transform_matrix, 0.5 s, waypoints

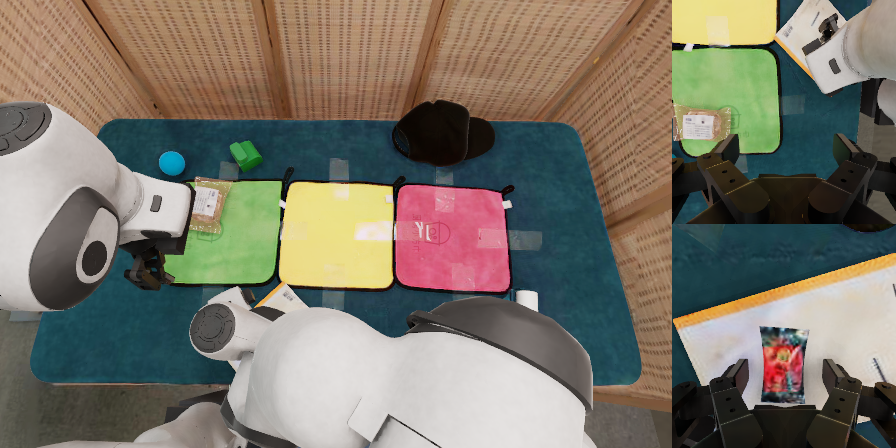R 201 152 20, 0 -1 -100, 50 -87 1, 65. L 323 252 306, -3 0 -100, -100 0 3, 85. Camera 165 -23 882, 35 1 -94, 4 -100 0
right matrix: 0.866 0.500 -0.003 0.201 0.500 -0.866 -0.009 0.152 -0.007 0.006 -1.000 0.020; gripper: 0.065
left matrix: 0.001 -0.999 -0.032 0.323 -1.000 -0.001 -0.004 0.252 0.004 0.032 -0.999 0.306; gripper: 0.085

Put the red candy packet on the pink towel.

right matrix: 0.868 0.496 -0.007 0.202 0.496 -0.868 -0.007 0.153 -0.009 0.003 -1.000 0.019; gripper: 0.003
